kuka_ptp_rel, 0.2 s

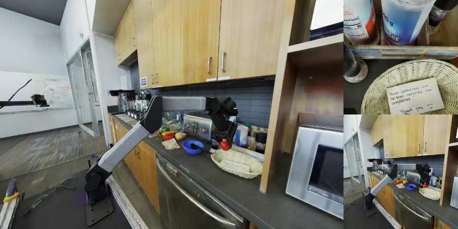R joints -23 140 138 -51 -8 -22, 539 -219 129, 60 -10 -79, -1 -99 12, 41. Camera 10 -450 397, 61 77 -19, 78 -63 -3

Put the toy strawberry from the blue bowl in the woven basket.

PTP_REL {A1 -0.87, A2 1.53, A3 1.36, A4 0.63, A5 -1.41, A6 -2.25}
GRIP(25.9)
